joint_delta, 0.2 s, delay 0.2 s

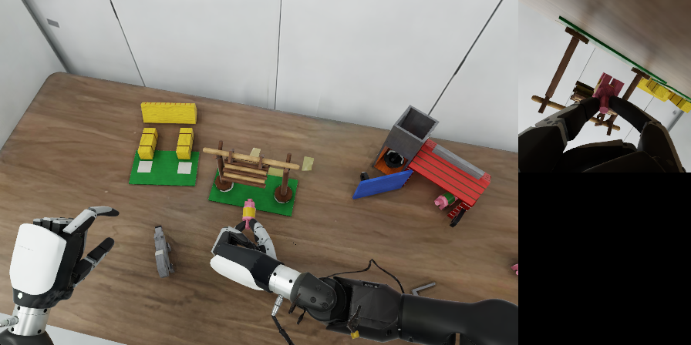R joints -55 -29 95 -9 -126 2 14, 427 40 60, 98 17 -13, -21 85 -49, 8, tips -6 142 175, -4 169 169, -12 129 110, -34 125 105, -51 127 109. L joints 24 21 4 -42 55 4 2, 327 247 165, 64 -48 -60, 64 -11 76, 45, tips 55 123 171, 51 189 164, 41 132 105, 62 129 97, 78 128 96. Camera 169 -42 764, 46 10 -88, 22 -98 0

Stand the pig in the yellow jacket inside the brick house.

R523410504482475560470492t500500500i500500500 L500500500500500500500504t500500500i500500500m500500500r500500500l500500500
